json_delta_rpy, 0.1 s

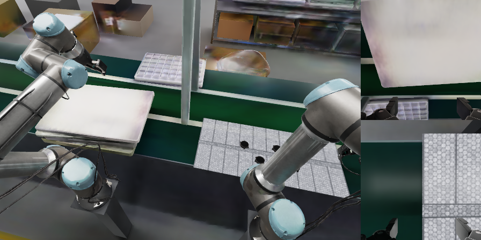R 395 -754 72, 0 0 -100, 0 100 0, 87. L 375 448 402, 45 2 -89, -1 100 2, 87. Camera -295 -83 978, 64 14 -76, 22 -98 0

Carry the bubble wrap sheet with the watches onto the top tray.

{"right": {"position": {"x": 0.3, "y": -0.4, "z": -0.4}}}
